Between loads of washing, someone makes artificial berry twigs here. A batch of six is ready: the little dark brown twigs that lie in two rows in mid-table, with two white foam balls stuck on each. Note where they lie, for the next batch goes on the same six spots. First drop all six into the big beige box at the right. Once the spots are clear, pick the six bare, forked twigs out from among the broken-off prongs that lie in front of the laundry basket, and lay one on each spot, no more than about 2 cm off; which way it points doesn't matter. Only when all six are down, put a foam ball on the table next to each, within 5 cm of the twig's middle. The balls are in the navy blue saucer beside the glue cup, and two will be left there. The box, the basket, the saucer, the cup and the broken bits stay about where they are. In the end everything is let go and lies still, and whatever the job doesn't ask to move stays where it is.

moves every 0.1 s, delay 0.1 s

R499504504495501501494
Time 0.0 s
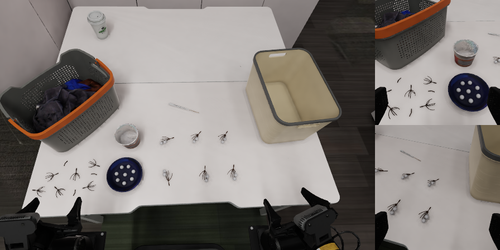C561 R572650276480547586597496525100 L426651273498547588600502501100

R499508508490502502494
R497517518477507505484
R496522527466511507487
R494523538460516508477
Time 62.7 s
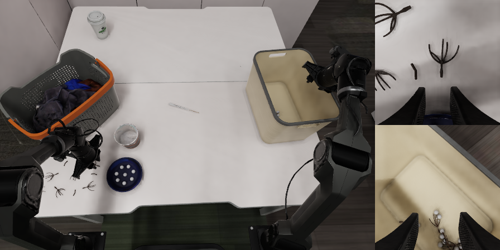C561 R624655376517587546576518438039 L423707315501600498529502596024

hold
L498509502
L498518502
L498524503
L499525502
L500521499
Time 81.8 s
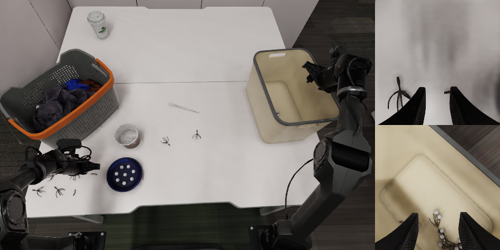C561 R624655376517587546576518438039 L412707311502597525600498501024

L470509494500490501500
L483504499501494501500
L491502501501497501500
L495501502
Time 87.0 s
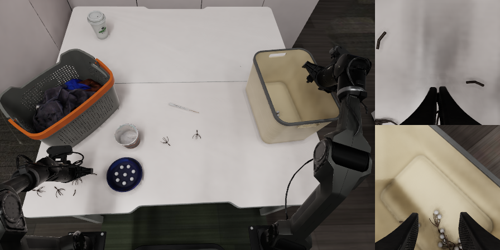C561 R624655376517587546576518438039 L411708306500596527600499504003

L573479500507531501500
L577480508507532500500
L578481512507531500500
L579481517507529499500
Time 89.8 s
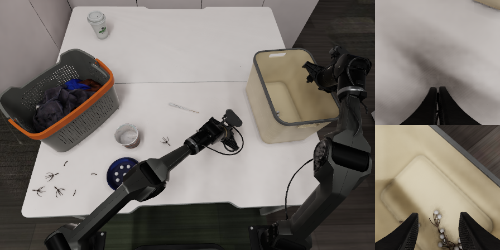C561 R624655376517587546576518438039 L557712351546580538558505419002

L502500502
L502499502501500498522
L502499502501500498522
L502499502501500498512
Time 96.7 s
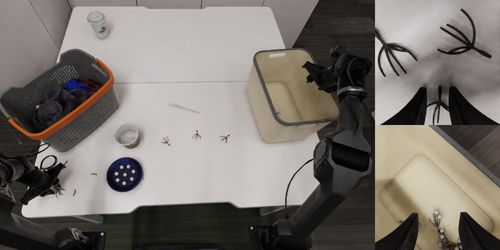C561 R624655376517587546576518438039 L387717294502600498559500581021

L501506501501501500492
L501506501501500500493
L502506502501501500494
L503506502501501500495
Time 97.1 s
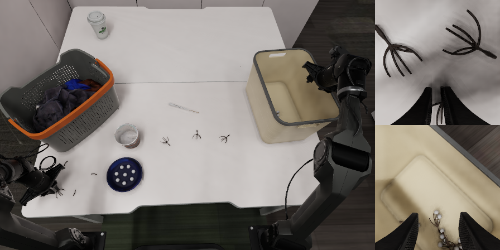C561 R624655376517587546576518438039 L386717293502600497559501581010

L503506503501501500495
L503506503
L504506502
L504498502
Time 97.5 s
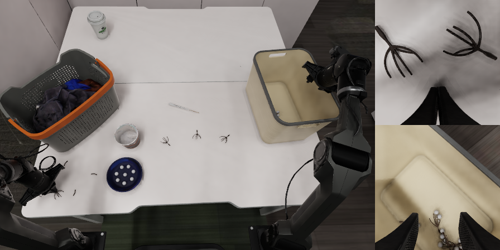C561 R624655376517587546576518438039 L386717293502600497559501581002

L504491503
L506483502
L508475503
L506480503
L504488503
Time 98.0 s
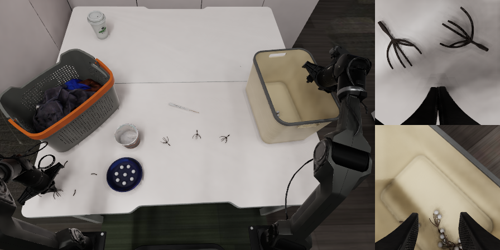C561 R624655376517587546576518438039 L387712293502600497560501580002

L503495503
L502496504
L502496504
L501496504
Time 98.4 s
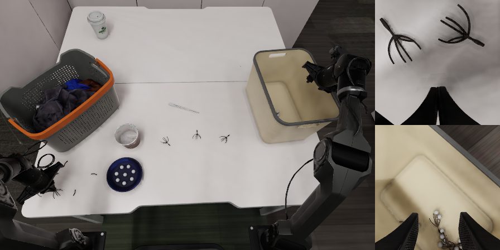C561 R624655376517587546576518438039 L388711293502600497560501580002

L501497503
L501498502
hold
hold
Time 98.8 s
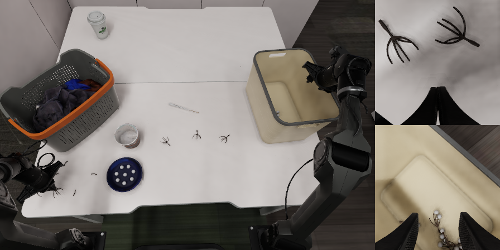C561 R624655376517587546576518438039 L388710294502600498560500580002

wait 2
L508499497501502500500
L517497494501503501500
L540495493501512501500
L560494493502519501500
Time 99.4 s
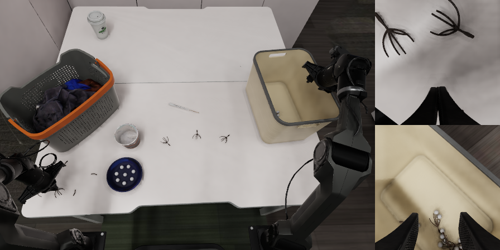C561 R624655376517587546576518438039 L392709293502600499563500578002

L573494497503528502500
L579494500505533502500
L582494504506536501500
L582494506506537500500
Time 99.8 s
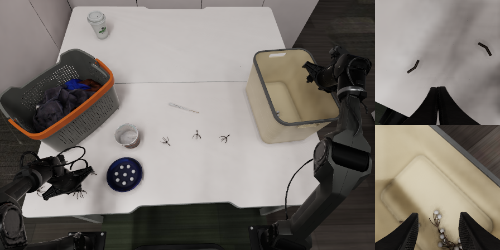C561 R624655376517587546576518438039 L417706293500600502585499553002

L583495508506535499500
L584495509507533498500
L584494512507528497500
L585496514506524496500
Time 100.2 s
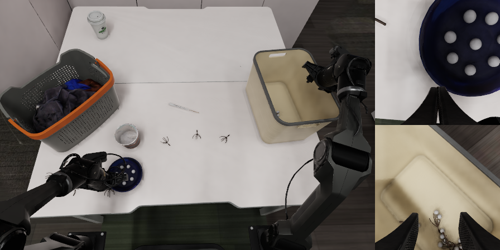C561 R624655376517587546576518438039 L445703295503600507599496513002

L585498514505519495500
L585499514505515494500
L585499513504511494500
L586500514504508494500
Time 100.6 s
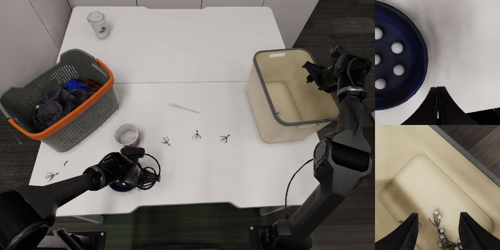C561 R624655376517587546576518438039 L473702299510599512599491489002

L586501514503505494500
L584502513502504494500
L582504513501503495500
L581505513500502495500
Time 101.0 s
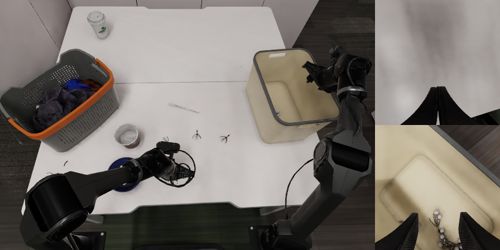C561 R624655376517587546576518438039 L503701305519597515597483481002

L582507513500500496500
L582508513500499496500
L581511513499499496500
L579514514499499497500
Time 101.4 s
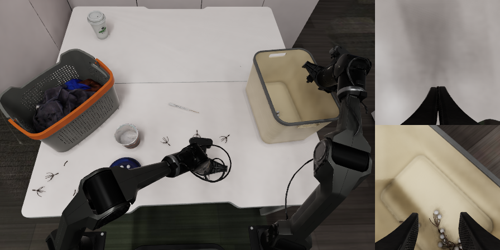C561 R624655376517587546576518438039 L532702309526595515595477481002

L568519513499499498500
L557523512499499499500
L535524508
L518524506
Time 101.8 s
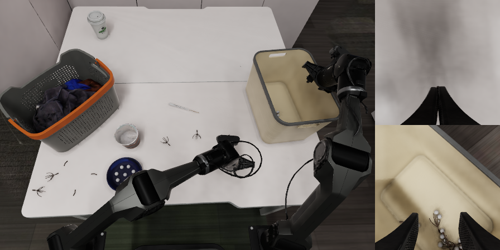C561 R624655376517587546576518438039 L556707314530594515594473481002

L507520504
L503516504
L501512503
L500509502
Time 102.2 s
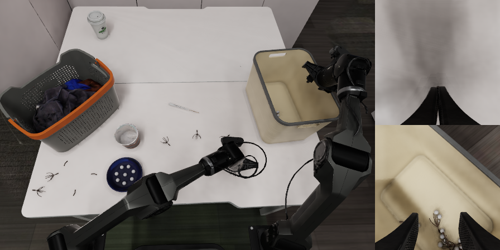C561 R624655376517587546576518438039 L560712315529595514595474482002

L500507502
L500506502
L499505502501500500523
L499505501501500500523
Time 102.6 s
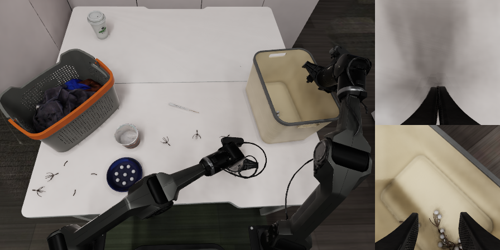C561 R624655376517587546576518438039 L560713315529595514595474482006

L499505502501500500513
L502499503
L502498503
L501498502
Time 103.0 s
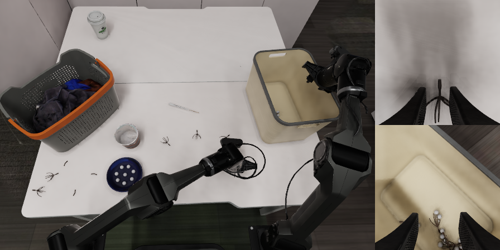C561 R624655376517587546576518438039 L559715315528595514595474482023

L501498502
hold
hold
hold
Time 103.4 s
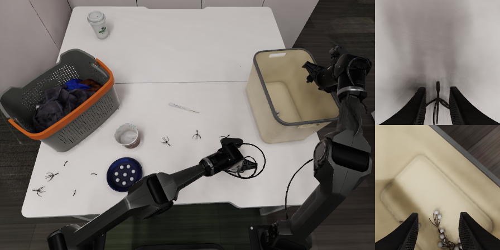C561 R624655376517587546576518438039 L560715315529595515595474482023

L497491499
L494483497
L477477493499497501500
L461474491498495501500
L441480489497491501500
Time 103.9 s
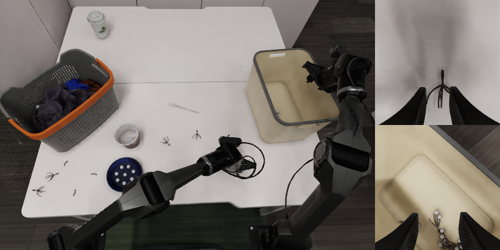C561 R624655376517587546576518438039 L555709313527595514595475483023

L428485489497488501500
L419492491496484501500
L416496491496483501500
L416498491496481501500
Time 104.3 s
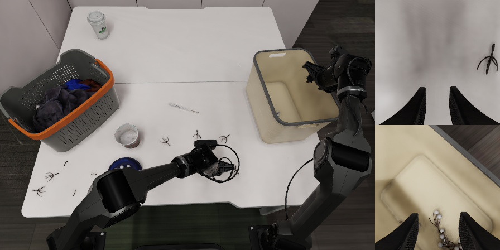C561 R624655376517587546576518438039 L531703307523596514597477496023

L416499491495480502500
L416501492495478502500
L415502492495476502500
L415503491494473502500
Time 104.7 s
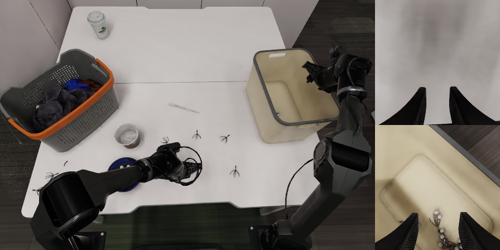C561 R624655376517587546576518438039 L502701303518597514596480519023

L415504491494471503500
L414505492494468503500
L414506492494466502500
L414507493494461502500
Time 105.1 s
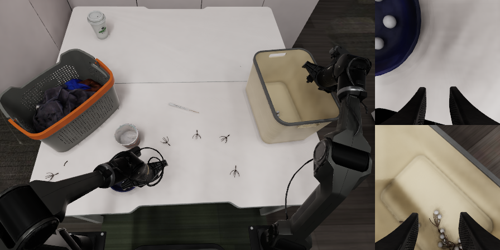C561 R624655376517587546576518438039 L474702300511599513585484551023

L414507493493458502500
L416507493493454501500
L417507493493452501500
L420508493493451500500
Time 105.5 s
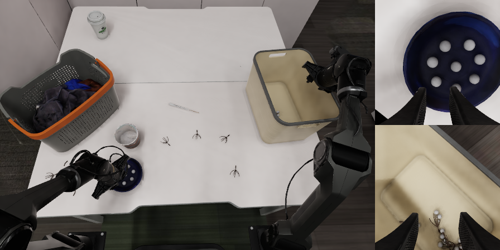C561 R624655376517587546576518438039 L445703299504599511550488586023

L421508493493451500500
L421509494493451499500
L420510495492451498500
L420512501492454497500
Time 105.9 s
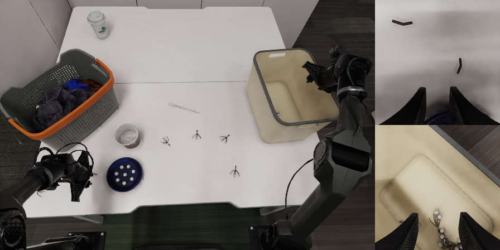C561 R624655376517587546576518438039 L418704300499600508495492600023

L419512506492458497500
L430512512493468496500
L441512516494476496500
L462511514495486497500
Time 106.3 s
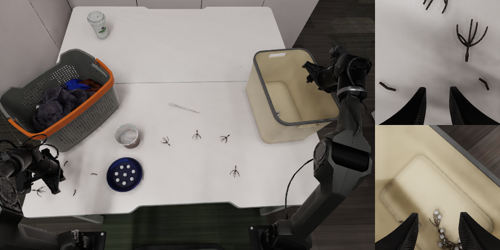C561 R624655376517587546576518438039 L392707304498600503452496588023

L479509511496493497500
L492507504496497497500
L498506498496498497500
L501506495496498497500
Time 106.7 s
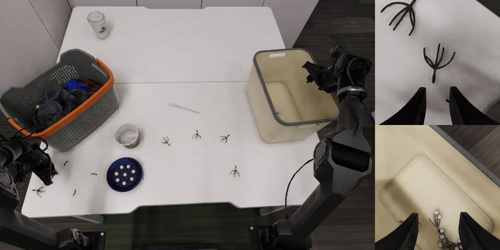C561 R624655376517587546576518438039 L384709309498600502445497584023

L502506494496499497500
L502505495496499497500
L502505495497499497500
L502504496498499498500
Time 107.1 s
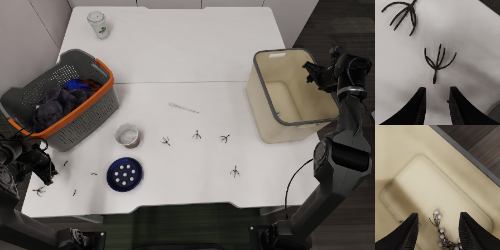C561 R624655376517587546576518438039 L384709309500600501445499584023

L501502497
L501501498
hold
hold
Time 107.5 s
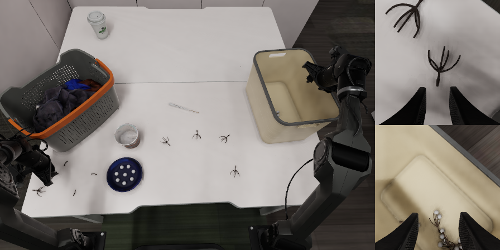C561 R624655376517587546576518438039 L384710308500600499445501583023

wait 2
L501507500
L501513500
L501517500500499500500
L500518501
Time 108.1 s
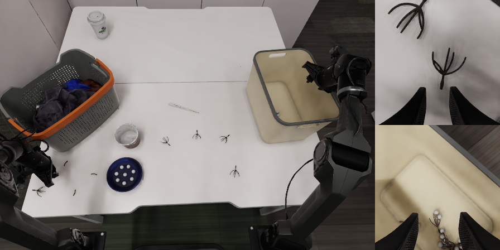C561 R624655376517587546576518438039 L384712307502600497445503583023

L499515503
L499511503
L499507503
L499505502
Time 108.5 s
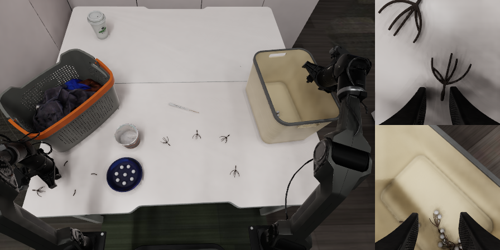C561 R624655376517587546576518438039 L384717307502600497444503583023

L499505501501499501495
L500505501501499501495
L500505501501499501492
L500505500500499500492
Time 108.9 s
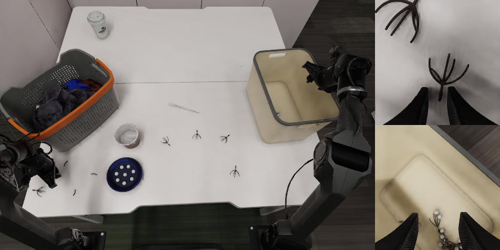C561 R624655376517587546576518438039 L384717308501600498444502583018

L501505499500499500493
L501505498500500500495
L501505498500500500495
L501505498500500500495
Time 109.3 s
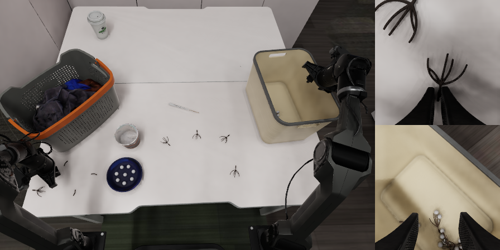C561 R624655376517587546576518438039 L384717308501600499444502583005

L501504500
L500504501
L500497501
L500490500
L502482500
L505474501
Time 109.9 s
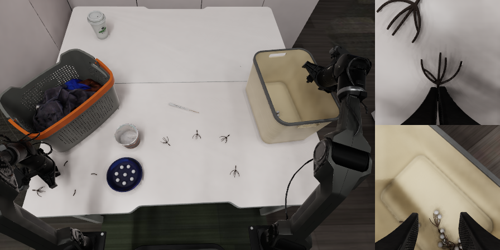C561 R624655376517587546576518438039 L384716307501600498444502583001

L504477501
L502485503
L501491504
L500493505
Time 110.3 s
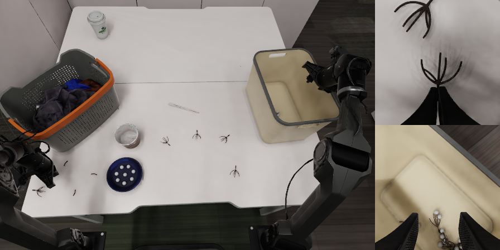C561 R624655376517587546576518438039 L385712306502600497443503582001

L500492506
L500493506
L499494505
L499496503
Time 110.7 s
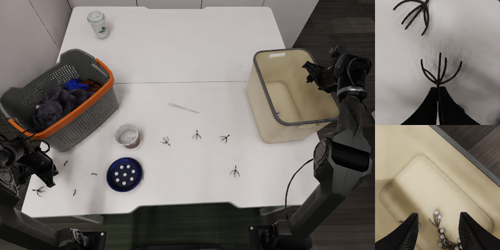C561 R624655376517587546576518438039 L385711307501600498443502582001

L500498501
hold
hold
hold
